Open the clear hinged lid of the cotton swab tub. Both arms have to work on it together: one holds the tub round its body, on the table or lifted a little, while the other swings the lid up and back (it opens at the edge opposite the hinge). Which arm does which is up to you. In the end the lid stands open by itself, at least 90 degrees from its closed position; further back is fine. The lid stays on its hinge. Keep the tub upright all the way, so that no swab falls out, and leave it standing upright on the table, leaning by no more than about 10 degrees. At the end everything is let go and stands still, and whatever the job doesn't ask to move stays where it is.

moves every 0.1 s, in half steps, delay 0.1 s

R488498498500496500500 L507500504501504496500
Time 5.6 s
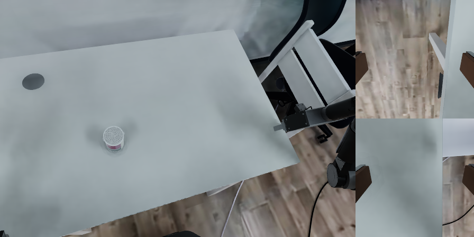C563 R619677337491598520596503527074e659676297 L390670287501600501596499529075e401664240

R476496497498492499500 L515498507504508495500
R450490493498482499500 L527496513507514490500
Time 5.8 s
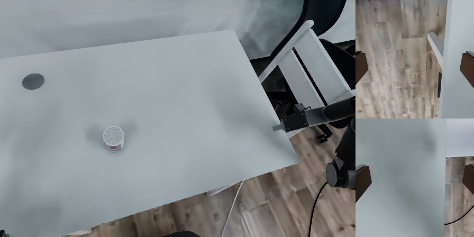C563 R617676336491598520596503529074e658675298 L391670287502600502596497527075e402664240

R428486490498472499500 L538496518509520484500
R408482486498466499500e448476538 L550494522514526481500
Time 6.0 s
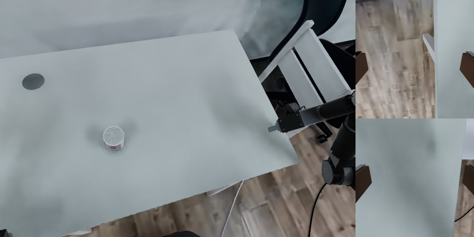C563 R611675335490598518593503537074e654674300 L395670289507600504598492520075e404664241

R394480483496462499500e439470541 L559492525517532478500
R390478484498460499500 L564492524519532479500
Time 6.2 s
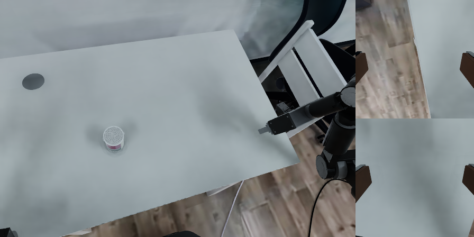C563 R600673334488598515587503550074e647672304 L401669292516598509598483508075e406664241

R381478484498456499500 L566492523522532478500
R380480481498456499500 L569494522524532478500
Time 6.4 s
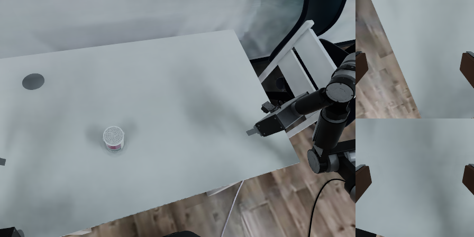C563 R587671332486598512577504563074e639669308 L408668294526596514597475494075e409665242

R382478482499458502500 L568494524525532481500
R382478482499456504500 L567494521525532481500
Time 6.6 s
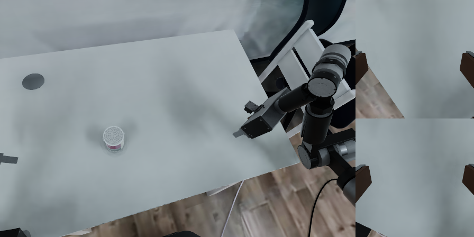C563 R574669330484598509565504576074e629666310 L416667297536591520593468479075e413667241

R382480482499456504500 L568496517527530481500e517524478
R383480480501458503500 L569496515531528482500e515530471
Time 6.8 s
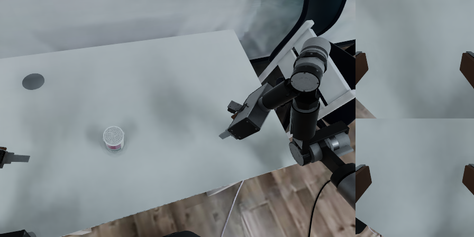C563 R561666328481598505551505586074e621662312 L424666300545586524586464464075e415669239

R383480480501458504500 L569496515531526482500
R382482482501458504500 L569498515533526483500
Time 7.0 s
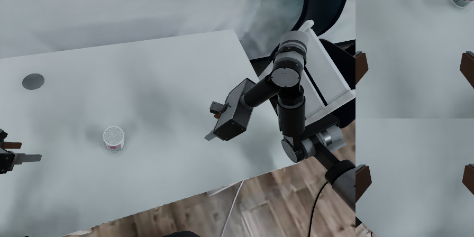C563 R548664325479598502536506593074e612658313 L432665302554579529579464451075e417672236

R383482480501458504500 L569498513535526484500
R385482480502456507500e419464483 L568498509534524486500
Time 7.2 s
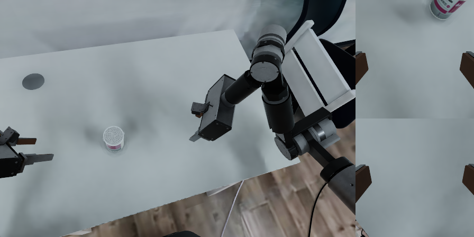C563 R534662323477597499520506598074e604653313 L439665304562571533571467438075e421675233

R385482480502458507500e419464479 L570498512536522486500e513534454
R385482478502460507500 L568500509536520486500e508536448
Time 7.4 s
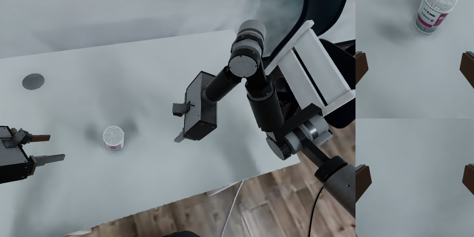C563 R521660321474597496503505600074e596649311 L447664305569562537563473428075e424679229

R390484482504460508500 L564502503533518487500
R400486483504464508500 L559500506533514489500
